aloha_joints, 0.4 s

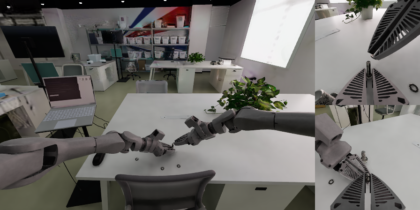R joints 31 -59 -103 -95 67 -22 22, 621 -84 83, 36 61 -71, 86 -51 0, 13. L joints -11 40 92 -81 -61 11 -13, 630 -63 18, 41 -71 -57, -87 -50 -1, 16. Base. Camera 42 25 630, 89 0 -45, 0 -100 0
[-0.189, 0.693, 1.609, -1.415, -1.069, 0.185, -0.227, 0.13, 0.538, -1.023, -1.795, -1.652, 1.164, -0.383, 0.381, 0.11, 0.000, 0.000, 0.000]

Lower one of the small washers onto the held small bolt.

[-0.189, 0.693, 1.609, -1.415, -1.069, 0.185, -0.227, 0.10, 0.531, -0.988, -1.791, -1.625, 1.170, -0.384, 0.373, 0.08, 0.000, 0.000, 0.000]
